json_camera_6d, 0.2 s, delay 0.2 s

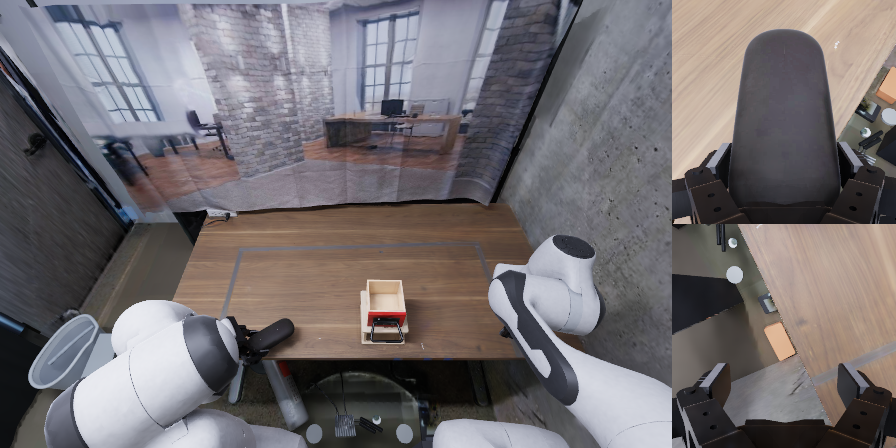R 455 257 825, 3 66 75, 43 -69 59, 73. L -251 391 1017, 57 22 79, 57 59 -58, 67. Camera 1089, -3 -66 -75
{"right": {"position": [0.455, 0.257, 0.825], "rotation": [-0.902, -0.306, 0.305, 0.431, -0.686, 0.586], "gripper": 0.073}, "left": {"position": [-0.251, 0.391, 1.017], "rotation": [0.593, -0.776, -0.213, 0.566, 0.590, -0.575], "gripper": 0.067}}

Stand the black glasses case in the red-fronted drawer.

{"right": {"position": [0.455, 0.257, 0.825], "rotation": [-0.902, -0.305, 0.305, 0.430, -0.686, 0.587], "gripper": 0.073}, "left": {"position": [-0.207, 0.328, 0.966], "rotation": [0.794, -0.561, -0.233, 0.316, 0.709, -0.631], "gripper": 0.027}}
